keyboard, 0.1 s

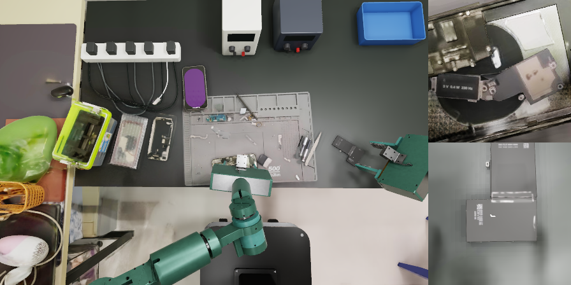R 420 742 59, -39 88 27, 57 0 82, 71. L 53 789 29, 4 95 30, 99 -1 -12, 80. Camera 814, -3 99 13, 100 3 0

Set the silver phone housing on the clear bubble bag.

L> d1 x1
